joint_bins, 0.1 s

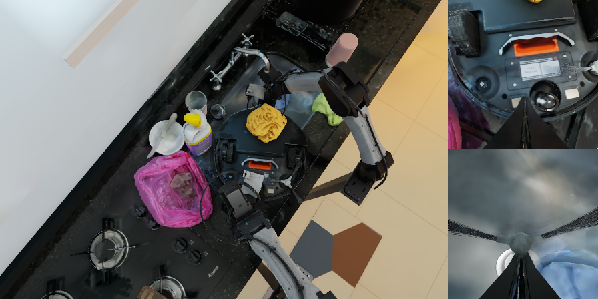R joints -9 144 90 -23 -12 -32, 481 -293 44, 26 17 -95, 42 -91 -5, 6. L joints -20 90 54 -28 25 39, 304 60 243, 22 -53 -82, -91 -41 2, 0. Camera 297 198 1135, 16 -21 -96, -79 -61 0

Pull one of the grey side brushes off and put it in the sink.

129 129 129 129 128 129 0 128 128 128 128 128 128 0
